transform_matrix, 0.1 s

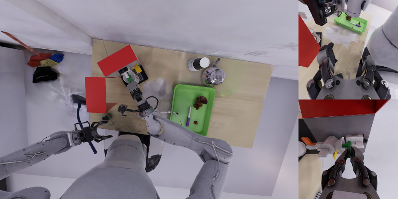R 386 16 254, 83 56 -1, 3 -2 100, 6. L 122 118 220, 28 -92 -27, -92 -34 20, 74. Camera 435 -65 912, -18 -3 -98, 11 -99 1
right matrix: -0.564 0.027 0.825 0.386 0.825 -0.024 0.565 0.016 0.035 0.999 -0.009 0.254; gripper: 0.006
left matrix: 0.276 -0.919 0.282 0.122 -0.193 -0.340 -0.920 0.118 0.941 0.200 -0.271 0.220; gripper: 0.074

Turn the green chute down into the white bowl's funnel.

right matrix: -0.564 -0.011 0.826 0.387 0.825 0.030 0.564 0.016 -0.031 0.999 -0.008 0.254; gripper: 0.019
left matrix: 0.276 -0.919 0.281 0.122 -0.193 -0.339 -0.921 0.118 0.942 0.199 -0.271 0.220; gripper: 0.075
